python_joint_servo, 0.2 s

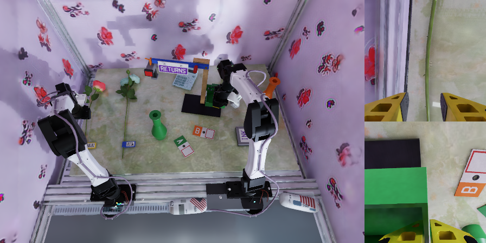R joints 13 115 103 -73 -14 113, 390 -182 127, 3 26 -97, -98 19 1, 3. L joints 26 107 79 -43 0 23, 374 499 74, 28 15 -95, 8 -99 -13, 31. Camera -188 -22 942, 51 1 -86, -2 -100 -2
right.servo_j([0.218, 2.001, 1.793, -1.268, -0.250, 1.977])
right.gripper.move(0.003)
left.servo_j([0.455, 1.871, 1.380, -0.750, 0.004, 0.406])
left.gripper.move(0.031)

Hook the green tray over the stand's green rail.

right.servo_j([0.219, 1.989, 1.765, -1.257, -0.254, 1.981])
right.gripper.move(0.000)
left.gripper.move(0.030)
